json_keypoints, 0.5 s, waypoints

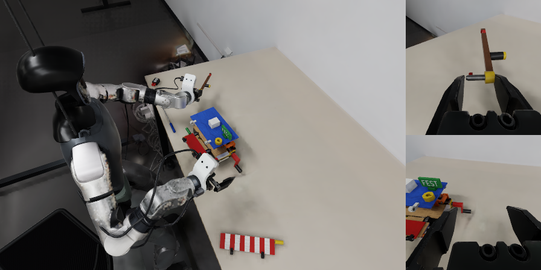R 331 -216 163, 93 22 -29, 23 -97 2, 67. L 441 246 77, 69 61 -40, 67 -74 3, 37. Camera 117 -545 792, 26 58 -77, 92 -40 0
{"right": {"points": [219.3, -242.3, 197.9, 321.2, -174.2, 162.0, 341.1, -258.7, 163.4]}, "left": {"points": [358.3, 173.2, 125.1, 459.9, 224.8, 77.8, 421.5, 267.2, 76.2]}}

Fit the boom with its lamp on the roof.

{"right": {"points": [219.4, -242.3, 198.0, 321.1, -173.6, 162.1, 341.3, -259.3, 163.4]}, "left": {"points": [363.5, 132.9, 166.6, 482.7, 149.2, 162.5, 478.4, 168.7, 163.8]}}
